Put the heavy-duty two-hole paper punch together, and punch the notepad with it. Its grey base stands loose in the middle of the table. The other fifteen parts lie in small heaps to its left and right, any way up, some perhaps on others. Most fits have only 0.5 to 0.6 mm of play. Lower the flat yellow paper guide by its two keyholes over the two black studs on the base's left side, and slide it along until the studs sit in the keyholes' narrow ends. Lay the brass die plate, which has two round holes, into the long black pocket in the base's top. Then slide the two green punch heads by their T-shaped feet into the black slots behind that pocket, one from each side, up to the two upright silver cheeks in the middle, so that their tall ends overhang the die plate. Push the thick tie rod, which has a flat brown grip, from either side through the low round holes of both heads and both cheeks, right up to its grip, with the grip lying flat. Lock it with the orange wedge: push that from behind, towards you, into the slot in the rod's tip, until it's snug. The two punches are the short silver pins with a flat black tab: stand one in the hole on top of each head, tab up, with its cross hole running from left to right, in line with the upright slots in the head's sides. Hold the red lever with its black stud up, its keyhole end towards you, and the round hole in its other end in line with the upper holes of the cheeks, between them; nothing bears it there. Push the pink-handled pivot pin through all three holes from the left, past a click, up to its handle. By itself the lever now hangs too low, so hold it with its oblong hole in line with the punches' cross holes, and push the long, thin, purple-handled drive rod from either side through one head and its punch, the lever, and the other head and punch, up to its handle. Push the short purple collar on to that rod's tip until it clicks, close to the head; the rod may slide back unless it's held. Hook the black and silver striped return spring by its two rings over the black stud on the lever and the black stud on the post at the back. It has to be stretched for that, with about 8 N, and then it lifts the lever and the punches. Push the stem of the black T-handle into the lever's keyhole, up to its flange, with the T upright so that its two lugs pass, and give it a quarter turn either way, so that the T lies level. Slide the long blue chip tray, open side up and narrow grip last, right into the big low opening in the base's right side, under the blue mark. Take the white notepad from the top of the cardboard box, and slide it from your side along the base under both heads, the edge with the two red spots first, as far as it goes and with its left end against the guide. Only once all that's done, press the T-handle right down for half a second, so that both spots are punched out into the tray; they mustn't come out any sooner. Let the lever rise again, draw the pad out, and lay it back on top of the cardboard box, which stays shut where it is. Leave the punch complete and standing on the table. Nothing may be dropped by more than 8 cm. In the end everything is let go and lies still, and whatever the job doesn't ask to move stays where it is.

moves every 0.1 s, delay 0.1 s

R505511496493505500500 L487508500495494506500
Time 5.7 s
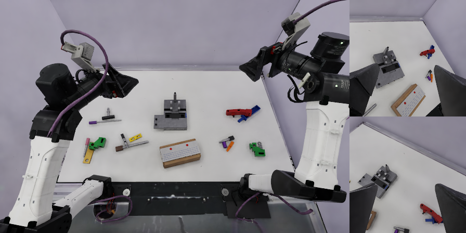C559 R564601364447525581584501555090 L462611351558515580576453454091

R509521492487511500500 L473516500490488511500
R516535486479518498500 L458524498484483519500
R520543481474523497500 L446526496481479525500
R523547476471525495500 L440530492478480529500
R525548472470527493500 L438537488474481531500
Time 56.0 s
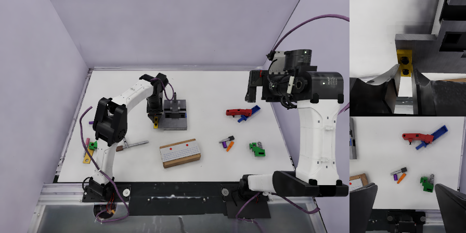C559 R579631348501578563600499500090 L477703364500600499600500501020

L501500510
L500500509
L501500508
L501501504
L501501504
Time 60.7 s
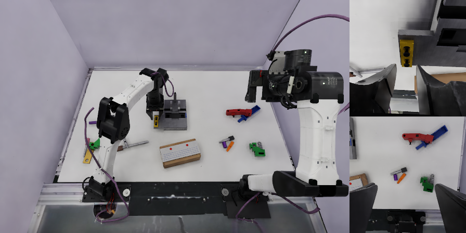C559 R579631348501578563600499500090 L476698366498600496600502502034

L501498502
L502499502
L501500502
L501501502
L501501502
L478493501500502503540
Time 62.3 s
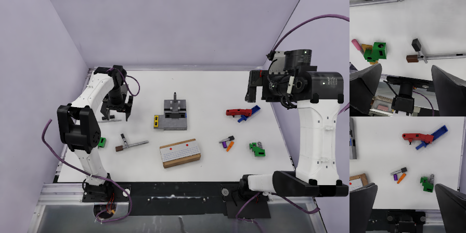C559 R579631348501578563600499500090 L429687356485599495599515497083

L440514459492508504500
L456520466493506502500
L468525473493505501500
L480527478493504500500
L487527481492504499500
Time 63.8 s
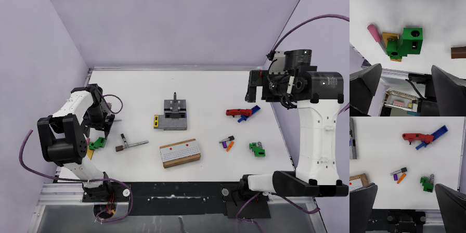C559 R579631348501578563600499500090 L408697338483597485598516490083

L500502499
L501502500
L501502500
hold
hold
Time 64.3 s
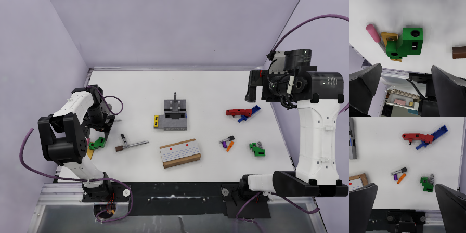C559 R579631348501578563600499500090 L408698337483597483598516489083

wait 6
L496508497500499500500
L493515495
L491519492
L491521491
L493519494
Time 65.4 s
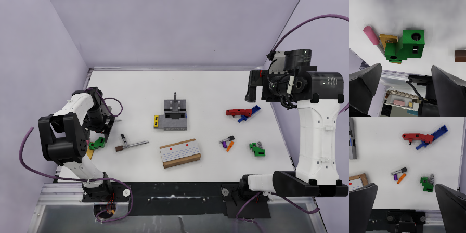C559 R579631348501578563600499500090 L407701336483597482598515491083

L494517496
L496513497
L495511496
L496511496
L496512495
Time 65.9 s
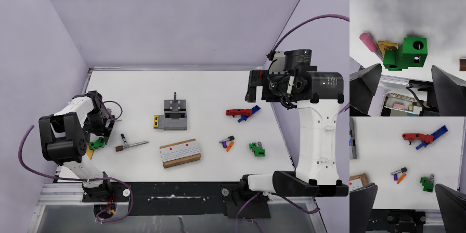C559 R579631348501578563600499500090 L406705335483597483598516491083

L496513494
L495512494
L496509495
L496506496
L497504497
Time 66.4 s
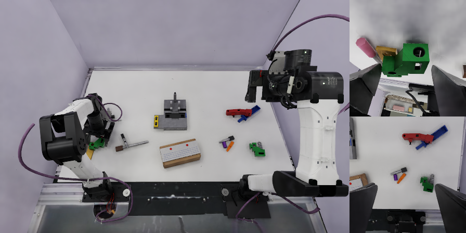C559 R579631348501578563600499500090 L405709334483597483598516491083

L498504496
L498504496
L498504495
L498503495
L498502497
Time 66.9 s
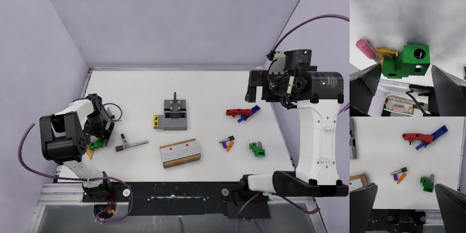C559 R579631348501578563600499500090 L405709334483597483598516490083

hold
hold
hold
hold
L501500500500499500460
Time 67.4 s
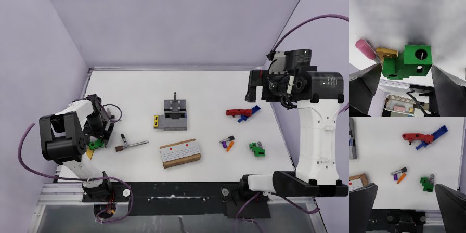C559 R579631348501578563600499500090 L404710333483597483598515490083

L501500500500499500460
L501500500500499500460
L501500500500499500460
L501500500500499500460
L501500500500499500460
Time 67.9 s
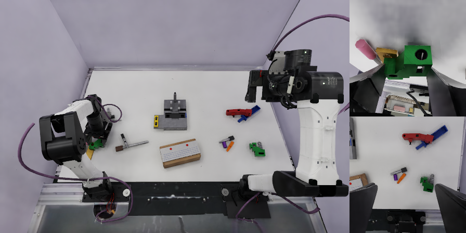C559 R579631348501578563600499500090 L404710333483597483598515490065

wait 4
L501479500501500500490
L501459499502500500490
L511457508501508496490
L521458517500517491490
L529470529500528488490
L534482535498536485490
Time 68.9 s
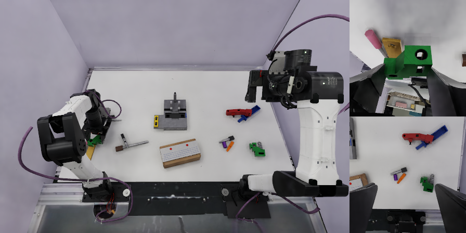C559 R579631348501578563600499500090 L406702337484597484598514486065

L525491534497534488490
L514496531496529491490
L506507518498519495490
L503515510499512497490
L502513503500507497490
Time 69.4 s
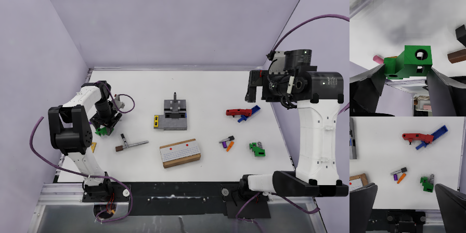C559 R579631348501578563600499500090 L412702348489598485590503457065

L502509502500505498490
L502503502501505498490
L503499503501505498490
L503498501501504498490
L503497500500504498490
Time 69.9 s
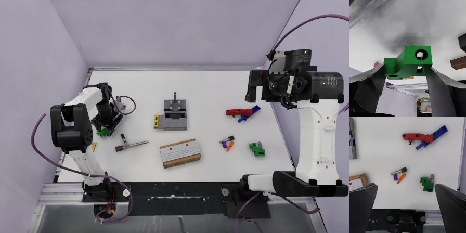C559 R579631348501578563600499500090 L412705349489598485589503454065

L503497500500503498490
L502498500
L502497500
L501497500
L501497500
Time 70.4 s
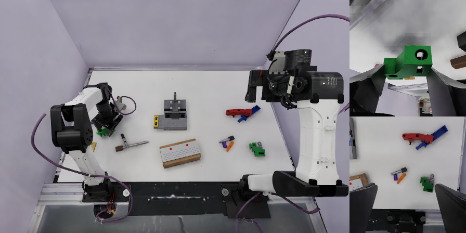C559 R579631348501578563600499500090 L413706349490598485588501452065

L501497500
L501497500
L500497499
L500497500
L500498500
L500498501
L500498501
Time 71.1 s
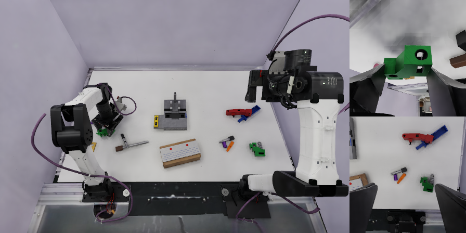C559 R579631348501578563600499500090 L413705348491598484588501452065

L500498501
L500498501
L500498501
L500498501
L500498501
L500498501
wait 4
L500505501
L499509501
L499512501
L499512501
L499514500
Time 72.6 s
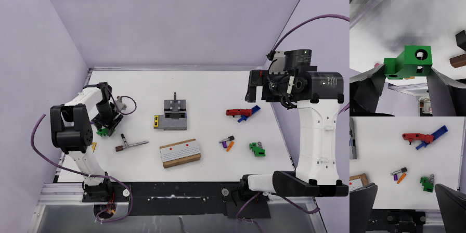C559 R579631348501578563600499500090 L413705349491598486587501452065

L499517498
L498519497
L498521497
L498518497
L498517497
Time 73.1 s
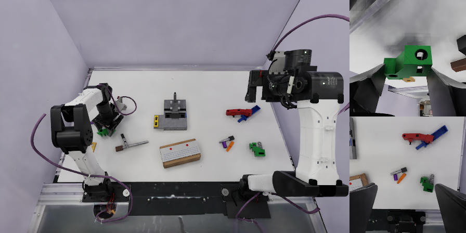C559 R579631348501578563600499500090 L413707349490599487587502452065

L498515497
L498514497497500500490
L498514496497500500490
L498514496497500500490
L498513496497500500490
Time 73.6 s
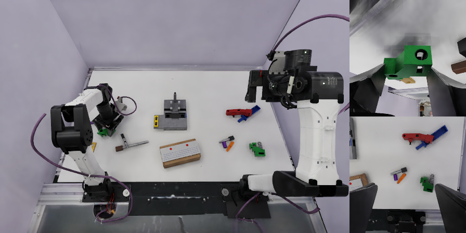C559 R579631348501578563600499500090 L413708349490599488587502452065

L499511497497500500490
L499506499
hold
hold
hold
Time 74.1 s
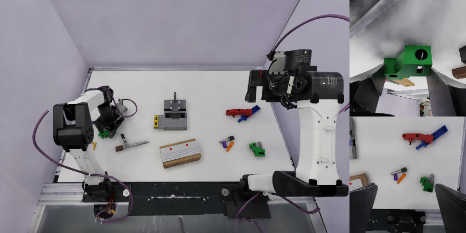C559 R579631348501578563600499500090 L413711349491598485587501452065

L500499500500500500514
L500499501500500500512
L500499501500500500511
hold
L501488501
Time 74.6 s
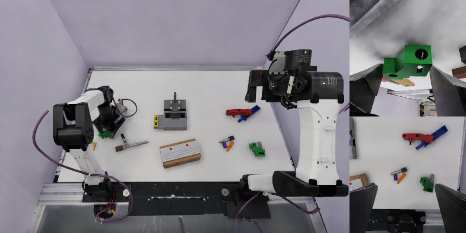C559 R579631348501578563600499500090 L413711349491598485587501452076

L501476502
L502472504
L502471507
L502478504
L502485501
L501489500
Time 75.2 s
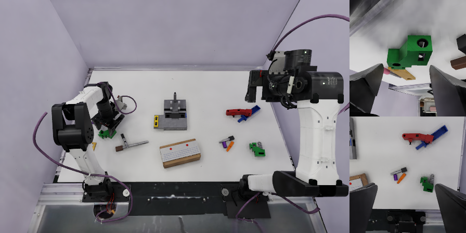C559 R579631348501578563600499500090 L413706350491598484587500452076

L501490501
L501490502
L501490503
L501490503503499500500
L501491503503500500500
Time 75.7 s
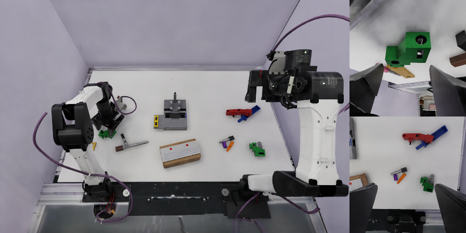C559 R579631348501578563600499500090 L413705349491598482587500452076

L501494502
L501496501
hold
hold
hold
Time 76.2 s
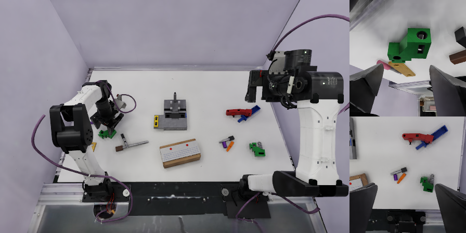C559 R579631348501578563600499500090 L413703350491598485587501452076

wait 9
L498488501503496497474
L495475501507493494474
L486475491516487490481
L478479481523483487500
L470484465528479487500
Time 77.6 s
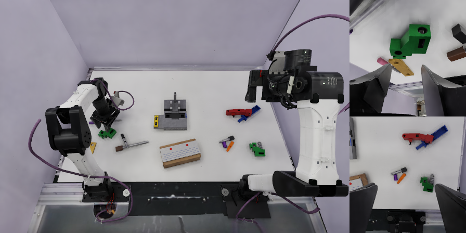C559 R579631348501578563600499500090 L412698349496600492590500457051

L468490459529479488500
L470494463530482491500
L471495467530485495500
L476502475524490500500
L480509482519494504500
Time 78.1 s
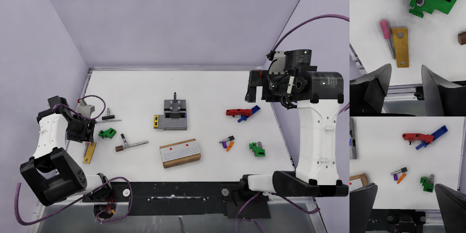C559 R579631348501578563600499500090 L399691329502597526599500489051

L491521491509499502500
L498530495502501498500
L499525500499502497500
L499518503500502498500
L497512504
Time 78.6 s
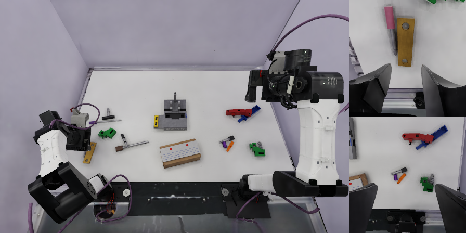C559 R579631348501578563600499500090 L397696323500595533600502494051

L498510503
L499510502
L499510502
L499509501
L498505502
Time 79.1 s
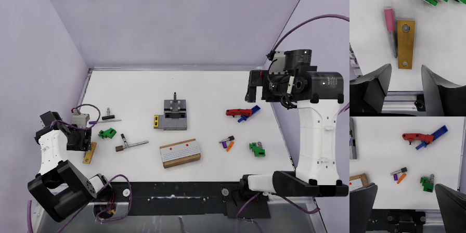C559 R579631348501578563600499500090 L397697324500594533600502493051

L499503502
hold
hold
hold
hold
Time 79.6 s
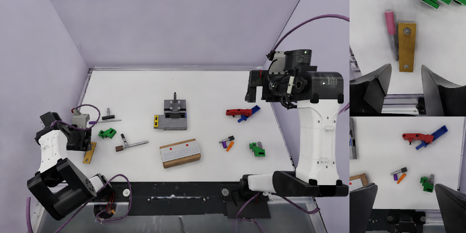C559 R579631348501578563600499500090 L396699325501594534600502493051

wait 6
L498503485491500500500
L494507472482501502500
L496507469480500501500
L496503471482500502500
L495496482489499503500
L494493490494500503500
L493493495497500503500
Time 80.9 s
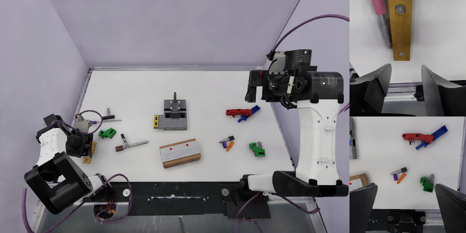C559 R579631348501578563600499500090 L397702317503598517600498492051

L493493498498500503500
L493492499499500503500
L493492499499500503500
L494493500499500503500
L495495500
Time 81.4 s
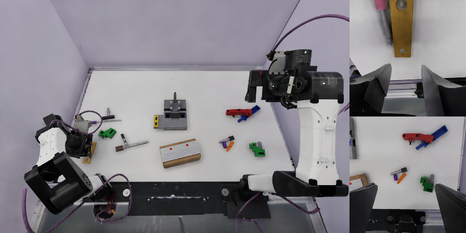C559 R579631348501578563600499500090 L396701316502599516600499492051

L498498499
hold
hold
hold
hold
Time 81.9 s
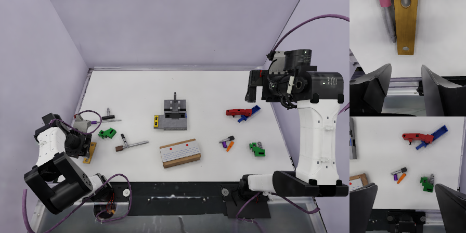C559 R579631348501578563600499500090 L395700315501599514600501492051

L500510501
L500518500
L500521500
L501525498
L500524498
L499522499
L500517499
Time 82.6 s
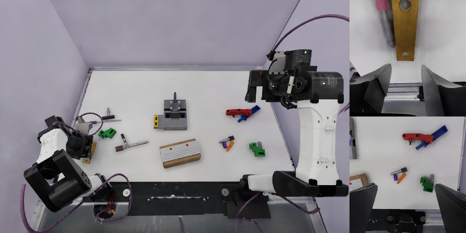C559 R579631348501578563600499500090 L395706315501599514600500492051

L500515499
L501515499
L501517498
L502518497
L502517497
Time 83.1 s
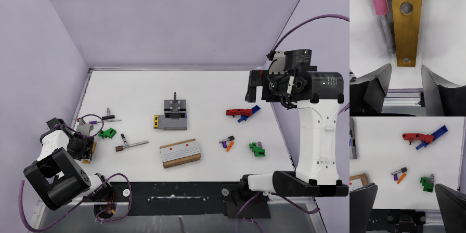C559 R579631348501578563600499500090 L395709315500599515600501492051

L502513498
L502510498
L502508498
L502508497
L503508497
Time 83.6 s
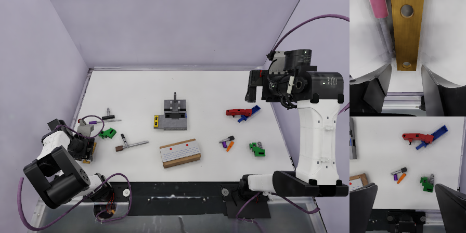C559 R579631348501578563600499500090 L394711315500599515600501492051

L503508497
L503507497
L502505499
L501502500
hold
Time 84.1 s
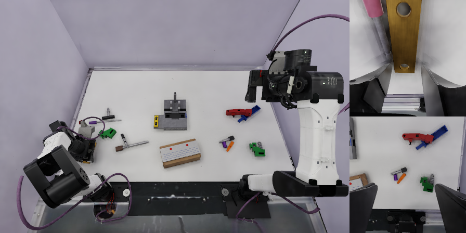C559 R579631348501578563600499500090 L395713314500599514600501492051

hold
hold
L500500500501500500460
L500500500501500500460
L501500500501500500460
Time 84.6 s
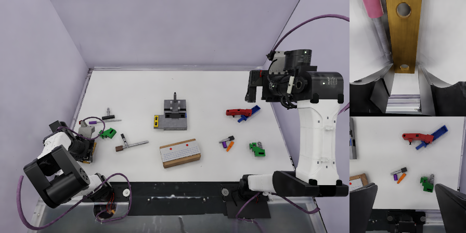C559 R579631348501578563600499500090 L395713314501599515600501492036

L500500500501500500469
L499500500501500500469
L499500500501500500469
hold
hold
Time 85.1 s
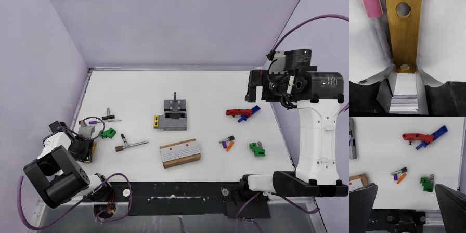C559 R579631348501578563600499500090 L395713314501599515600500492032

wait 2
L501482498500500500490
L503463496499500500490
L507455504498509499490
L507450516498518499490
L511458533499531500490
L518467541498541499490
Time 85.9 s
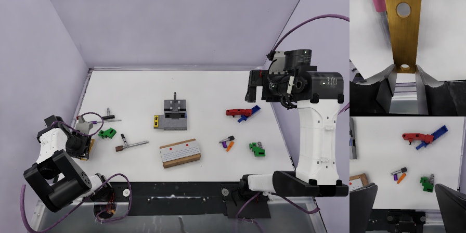C559 R579631348501578563600499500090 L396703317502599515599500485032

L524476546497546499490
L527479548499548499490
L532482549500548499490
L537485550501548499490
L543488549501548498490
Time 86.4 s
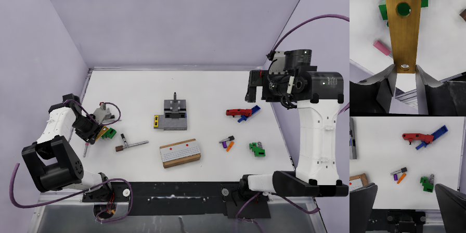C559 R579631348501578563600499500090 L404696336508599509576500435032

L548491548501548498490
L554494544501548498490
L559497542501548498490
L565501538501547497490
L569504536501547497490
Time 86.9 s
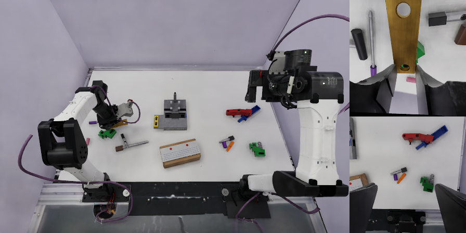C559 R579631348501578563600499500090 L422697354512599504526500403032

L561507533503539497490
L553509532505531496490
L532514517504519497490
L516517506502511497490
L508511501501505498490
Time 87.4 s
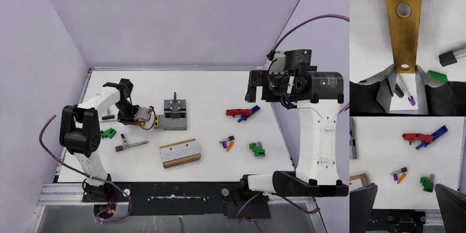C559 R579631348501578563600499500090 L441704364514599498485500401032

L506507497500503498490
L506501499500502498490
L506498500
L506498498
L506498497
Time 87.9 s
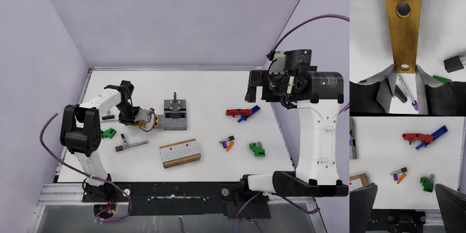C559 R579631348501578563600499500090 L441707364515599499482502402032

L505498497
L504498497
L502498497
L502498498
L501498499
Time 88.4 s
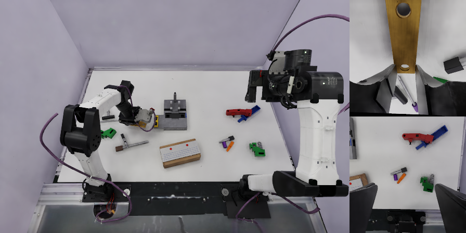C559 R579631348501578563600499500090 L442707364516599499482502402032

L501498499
L501498499
L500498499
L500498500
L500498500
L500498500
L500498501
L500498501
L500498501
L500498501
L500498501
L500498501
L500498501
L500498501
L499503502
L498506502
L498509502
L498509501
L498512501
